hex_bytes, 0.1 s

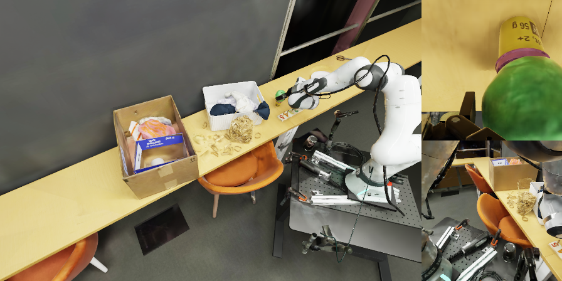R 504 1064 1169, -31 79 54, -87 0 -49, 89. Camera 1151, 0 81 59, 100 0 0

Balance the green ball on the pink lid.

800800800800800800000
